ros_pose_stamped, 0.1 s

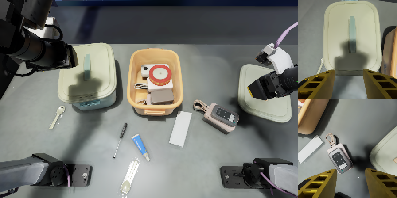R 243 -308 240, 38 19 -91, 47 -88 1, 43. L 292 282 289, 51 11 -85, 21 -98 0, 44. Camera -8 23 608, 49 1 -87, 1 -100 0
right_pose: {position: {x: 0.2431, y: -0.3079, z: 0.2397}, orientation: {x: -0.948, y: -0.236, z: -0.210, w: 0.049}}
right_gripper: {position: 0.0430}
left_pose: {position: {x: 0.2918, y: 0.2825, z: 0.2885}, orientation: {x: -0.957, y: -0.100, z: -0.270, w: 0.029}}
left_gripper: {position: 0.0437}

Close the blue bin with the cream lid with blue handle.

right_pose: {position: {x: 0.2429, y: -0.3079, z: 0.2399}, orientation: {x: -0.947, y: -0.236, z: -0.211, w: 0.049}}
right_gripper: {position: 0.0440}
left_pose: {position: {x: 0.2930, y: 0.2831, z: 0.2908}, orientation: {x: -0.955, y: -0.102, z: -0.278, w: 0.027}}
left_gripper: {position: 0.0440}
